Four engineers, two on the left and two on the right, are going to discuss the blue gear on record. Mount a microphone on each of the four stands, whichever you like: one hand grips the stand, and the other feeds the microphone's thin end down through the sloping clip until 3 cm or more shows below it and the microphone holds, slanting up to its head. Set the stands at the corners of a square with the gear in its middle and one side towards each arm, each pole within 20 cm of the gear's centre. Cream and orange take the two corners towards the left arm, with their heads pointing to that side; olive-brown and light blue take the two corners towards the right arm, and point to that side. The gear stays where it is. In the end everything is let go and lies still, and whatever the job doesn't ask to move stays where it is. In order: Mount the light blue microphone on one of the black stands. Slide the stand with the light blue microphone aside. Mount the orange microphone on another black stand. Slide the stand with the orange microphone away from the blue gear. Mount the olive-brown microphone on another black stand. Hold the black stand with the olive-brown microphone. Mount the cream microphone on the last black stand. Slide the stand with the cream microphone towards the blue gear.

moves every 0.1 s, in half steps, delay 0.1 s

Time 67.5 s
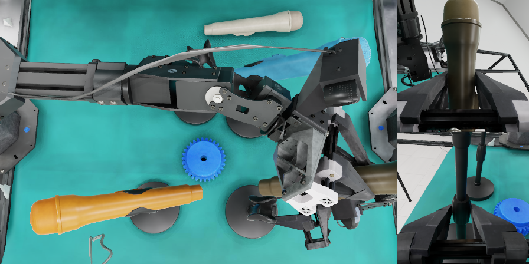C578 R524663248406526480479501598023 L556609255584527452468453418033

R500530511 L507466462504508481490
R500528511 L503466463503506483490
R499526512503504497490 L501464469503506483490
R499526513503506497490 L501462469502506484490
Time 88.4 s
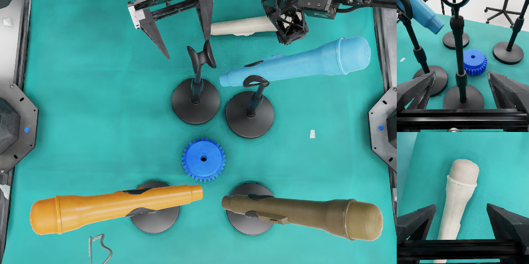C578 R548685353524595521532512406070 L499653317531535412406499467070

R450486516489528500500 L508568499506508504500
R466486517495516504500 L508544499503504503500
R471484517498514505500 L507536497501504502500
R472484517498514505500 L506536499503504501500
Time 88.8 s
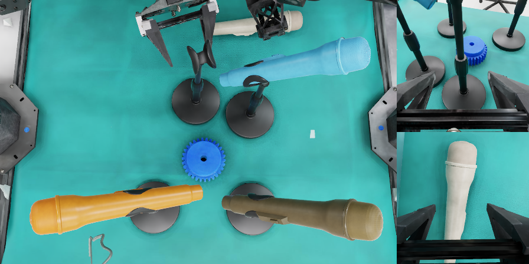C578 R543685352528595511521505402070 L499661317527539412404500471070

R472482515498514505500 L506538499
R474484516498512505500 L505532498501504502500
R477484517498510505500 L505530498
R479484518500510504500 L505528496501504502500
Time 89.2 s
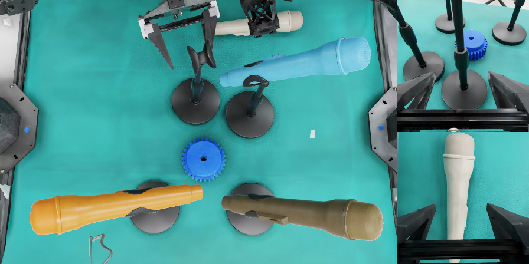C578 R540685352530595506514501401070 L499665317525540412404500473070

R479482516501510506500 L505528498
R477482517501510506500 L505528496501502502500
R480482515501508506500 L505522498
R486484517502504505500 L505518496
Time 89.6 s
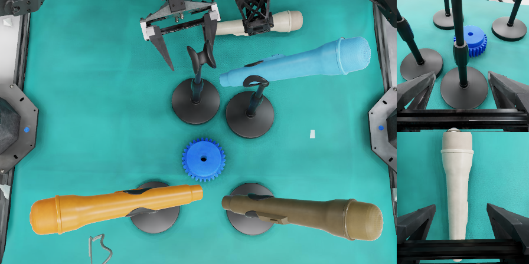C578 R538685352531595502510499401070 L499667317524541412403500474070

R489484516505502507500 L505514498
R489482516505502507500 L505512496
R489482516506502508500 L505512496
R489482516506502508500 L505510496
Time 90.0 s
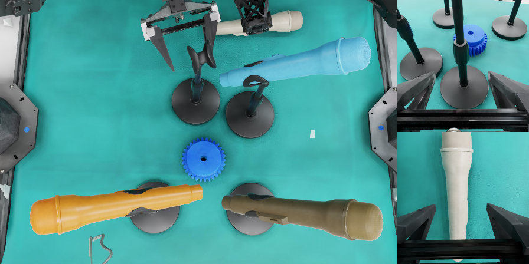C578 R538685352531595502509499400070 L499668317524541412403500474070

R490484513503502507500 L504506498
R495484509 L502504499
R496488506 L502502499
R499490503
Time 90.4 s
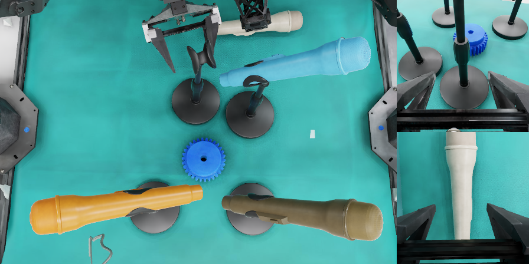C578 R537684354529596503508500400070 L500669317523541412403499474070

R496490502
R498492501
hold
hold
